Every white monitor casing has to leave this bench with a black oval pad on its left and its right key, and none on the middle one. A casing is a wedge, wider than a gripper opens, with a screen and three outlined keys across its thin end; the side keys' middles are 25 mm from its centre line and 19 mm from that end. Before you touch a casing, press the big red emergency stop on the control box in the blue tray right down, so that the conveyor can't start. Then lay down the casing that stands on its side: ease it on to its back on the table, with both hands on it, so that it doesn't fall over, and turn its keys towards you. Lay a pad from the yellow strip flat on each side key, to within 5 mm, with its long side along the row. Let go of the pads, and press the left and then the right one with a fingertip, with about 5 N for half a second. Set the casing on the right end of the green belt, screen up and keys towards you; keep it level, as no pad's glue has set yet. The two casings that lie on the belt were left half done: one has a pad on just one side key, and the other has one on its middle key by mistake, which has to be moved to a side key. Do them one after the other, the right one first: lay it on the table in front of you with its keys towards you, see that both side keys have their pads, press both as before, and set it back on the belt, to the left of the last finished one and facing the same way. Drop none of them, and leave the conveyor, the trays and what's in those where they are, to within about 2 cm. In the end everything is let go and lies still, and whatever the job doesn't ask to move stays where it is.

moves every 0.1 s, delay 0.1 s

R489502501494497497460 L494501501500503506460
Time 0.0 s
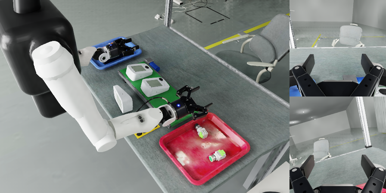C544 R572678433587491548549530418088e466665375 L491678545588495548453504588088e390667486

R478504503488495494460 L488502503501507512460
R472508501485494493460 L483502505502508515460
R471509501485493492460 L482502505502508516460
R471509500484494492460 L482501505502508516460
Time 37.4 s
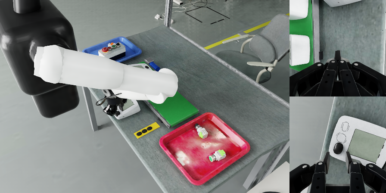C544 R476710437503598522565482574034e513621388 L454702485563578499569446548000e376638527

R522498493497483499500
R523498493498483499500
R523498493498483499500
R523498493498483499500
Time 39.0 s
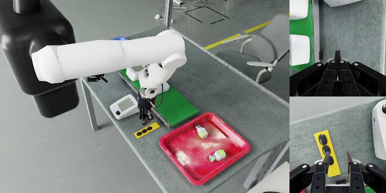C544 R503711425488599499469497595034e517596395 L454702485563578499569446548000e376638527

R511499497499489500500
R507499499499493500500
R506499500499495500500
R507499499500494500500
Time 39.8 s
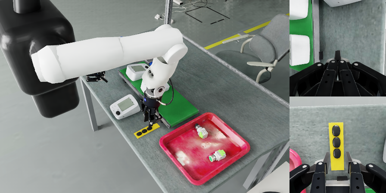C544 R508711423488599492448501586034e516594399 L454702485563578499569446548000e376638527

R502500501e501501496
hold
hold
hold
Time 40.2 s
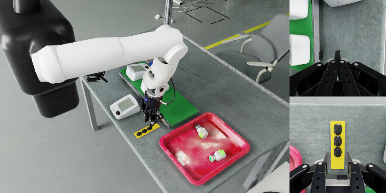C544 R509711423489599492446501584034e516595399 L454702485563578499569446548000e376638527

hold
R501506500
R500512501
R498513500
R497509501
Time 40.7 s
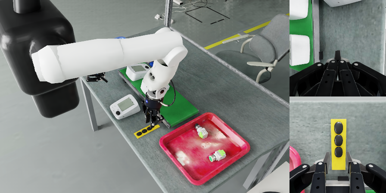C544 R509713423489599492447501585034e516597398 L454702485563578499569446548000e376638527

R498507501
R499508501e500510496
R499508500e500510496
R499507498
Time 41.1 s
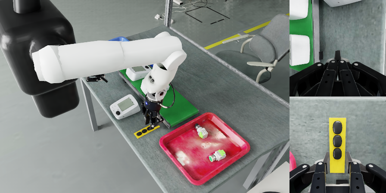C544 R509717423489599492446501584034e516601399 L454702485563578499569446548000e376638527

R499506499
R499505500
R498504501
R499503501
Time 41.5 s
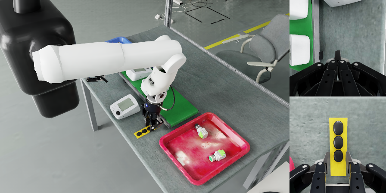C544 R509719423489599492447501585034e516603398 L454702485563578499569446548000e376638527

R499501501
hold
hold
R499500500500500500477
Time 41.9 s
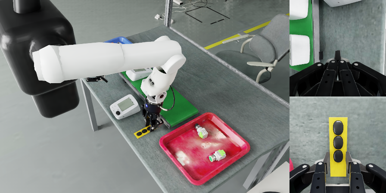C544 R509719423489599492447501585034e516603398 L454702485563578499569446548000e376638527

R499500500500500500477
R499500500500500500486
hold
hold
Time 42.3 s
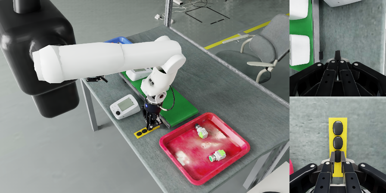C544 R509719423489599492447501585015e516603398 L454702485563578499569446548000e376638527

hold
R500489500501507500507
R500478500503515500500
R502474502504518499500
R499475503503518499500
R491483508503518499500
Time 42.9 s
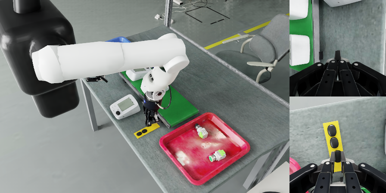C544 R508711423488599498465498594015e518598392 L454702485563578499569446548000e376638527

R486490512504519499500
R479496513503518500500e499499503
R476499512503518500500e498502507
R476498515503517499500
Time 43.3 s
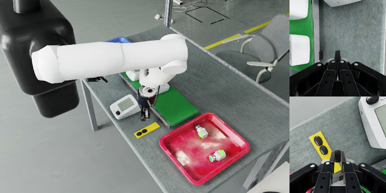C544 R502707428490599506493493600015e519597390 L454702485563578499569446548000e376638527

R475499515503517500500
R474500515503517500500
R474500515503518500500
R473500515503517500500
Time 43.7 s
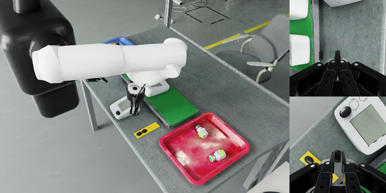C544 R493706434495599513520489597015e518601391 L454702485563578499569446548000e376638527

R473500514503517500500
R473500514503517501500
R473500514503517501500
R472500515503518500500
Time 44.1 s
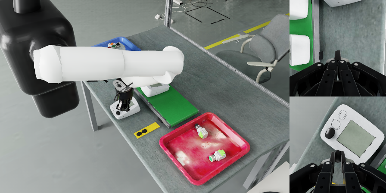C544 R483706440500598518545484588015e516608393 L454702485563578499569446548000e376638527

R471500514503518501500
R471500514503517501500
R474501513503516500500
R481501508502509501500e490520505
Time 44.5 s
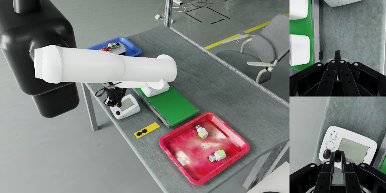C544 R474705445507597522567479571015e512618398 L454702485563578499569446548000e376638527

R484502507501508501500e490519503
R492502504501507500500e493516498 Le500501500
R494502502e496513494 Le500501500
R495502502501506500500
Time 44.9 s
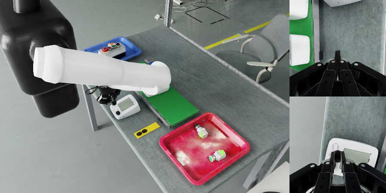C544 R468705448509597524573478564015e508625399 L454702485563578499569446548000e376638527

R497502502500506500500e495512496 Le500501500
R493503504501505501500
R497502503501504500500e495511497 Le500501500
R497501501500502500500
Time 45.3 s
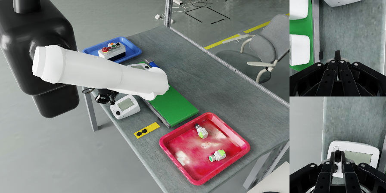C544 R466706449511597524578477558015e506630398 L454702485563578499569446548000e376638527

R499505501500504500500
R501508502501506500500
R501508502501506500500
R501505501501504500500e496509496 Le501500500
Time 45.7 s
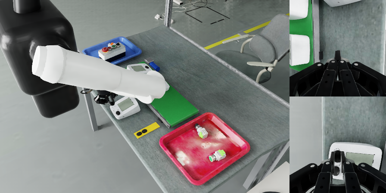C544 R466708449512596524581477553015e504633397 L454702485563578499569446548000e376638527

R500505501501504500500
R501507500500505500500
R502508501500506499500
R501505502501504500500
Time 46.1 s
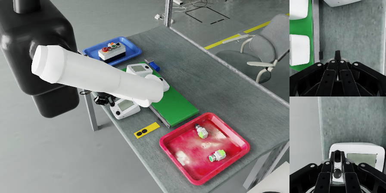C544 R466710449514596524584476548015e503635396 L454702485563578499569446548000e376638527

R499502500
hold
R502501499
R502501499
R502501500
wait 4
R502502499
R503505499
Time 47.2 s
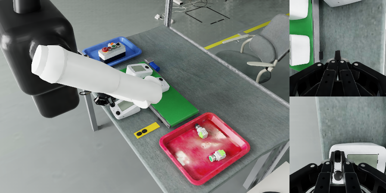C544 R466711450514596525586476546015e502637396 L454702485563578499569446548000e376638527

R503505499
R502504499
R501504499
R500503499
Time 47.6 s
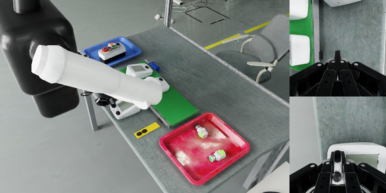C544 R467713450514596525586476545015e502637395 L454702485563578499569446548000e376638527

R499502499
hold
hold
hold
R499500499500499500516
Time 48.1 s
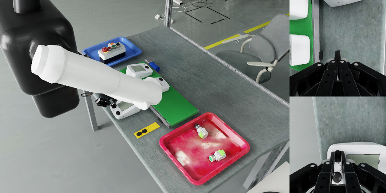C544 R467713450514596525586476545015e502637395 L454702485563578499569446548000e376638527

R499500500500499500516
R500500500500500500511
hold
hold
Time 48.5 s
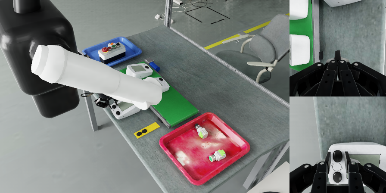C544 R467713450514596524586476546030e502637395 L454702485563578499569446548000e376638527

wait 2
R502493498500498500500 L503501490495503499500
R503487496499496501500 L506502480489505499500
R516487491499494501470 L507503476486506499500
R526489488500493501470 L508502476486507499500
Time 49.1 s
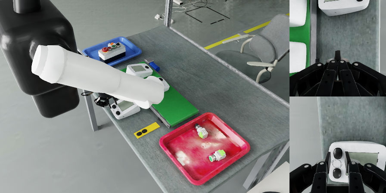C544 R468710448511596524584478550023e504634394 L455703480563577487571451550000e376639527

R534492485500494500483 L508502476486507499500
R534493485499494501500 L509501476486507498500
R534494485499494501500 L508502476486507499500
R535493485500494500500 L508502475486507499500
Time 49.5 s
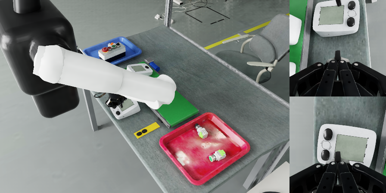C544 R479707443506597525578480559000e512626385 L458703469561570464576461552000e379640526

R534494484499494501500 L509502475486507498500
R533494485499495501500 L508502476486507499500
R524496491 L505501485492504500500
R519496492500498499500 L505501487493503499500
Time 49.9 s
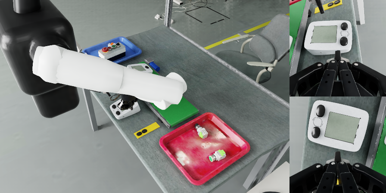C544 R491705438502597525573482566000e516617376 L460704460558560445580470552000e383643524

R517497492500496500500 L504501485491504499500
R520497492499497500500 L504502486493504500500
R515497494 L503501489495503499500
R512498496500499500500e500498491 L503500490495503499500
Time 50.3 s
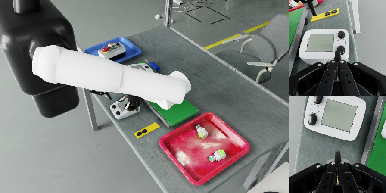C544 R496704436500597525570483569000e518613373 L462704455556554436582474551000e386645523

R509499496500498500500e500499491 L502501491495503500500
R507499496 L503500491495502500500
R506499497 L502500492496502500500
R507499498500499500500 L502501492496502500500
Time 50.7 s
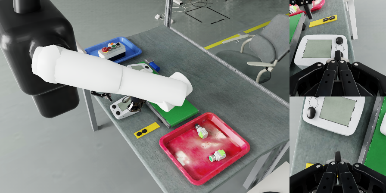C544 R499704434499597524569483571000e518612370 L463704452554549431584477549000e388647521

R508499497 L502501492496502499500
R507499497 L502500494497502499500
R504499498 L501500497
R502499499
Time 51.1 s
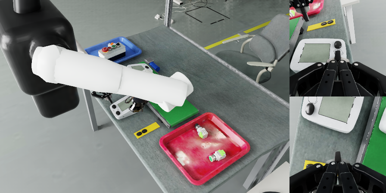C544 R501703434498597525568483571000e518611369 L463705450552545428585479548000e389648520

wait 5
L503503496
L507506492
L505503494
L503504497
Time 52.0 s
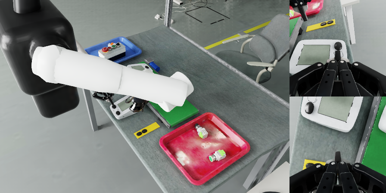C544 R502703433499597524568483571000e518611369 L465706448552545427585479548000e391649519

L503507499
L501506500
L499504503
L498503503
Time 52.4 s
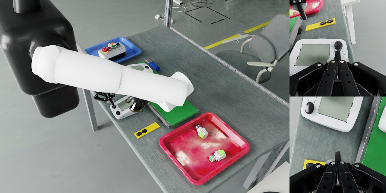C544 R502703433499597524568483571000e518611369 L466708448552545427585479548000e392650517

L498504504
L497504504
L497505505
L496506506
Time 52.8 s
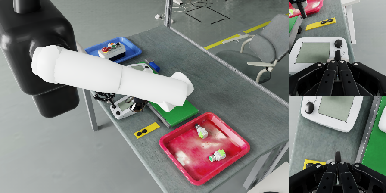C544 R502703433499597524568483571000e518611369 L466708448552544427585479548000e392650518

L497505505
L497505504
L497505504
L497505504
L497505504
L498505504
L498505504
L498505504
L498505504
L498505504
L498505504
L498505504
L498505504
L499502500
L501498496
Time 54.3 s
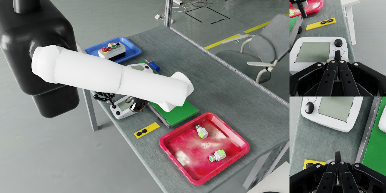C544 R502703433499597524568483571000e518611369 L465709449552543427585479548000e392650518

L503495492
L505492489
L510493481
L515496475
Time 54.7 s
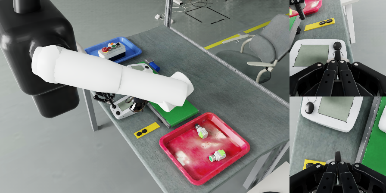C544 R502703433499597524568483571000e518611369 L466708446552546428585479548000e393651516

L515498474
L513499477
L506501489
L500503499
